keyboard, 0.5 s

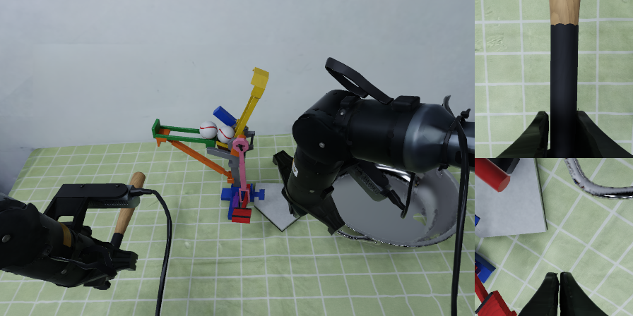R 77 415 290, -6 98 20, 51 20 -84, 0. L -219 400 188, 0 96 26, 100 1 -3, 15. Camera 547, -5 70 71, 100 7 0

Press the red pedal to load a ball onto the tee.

R> a57 f7 w7 i6 q8 l2 L> x15
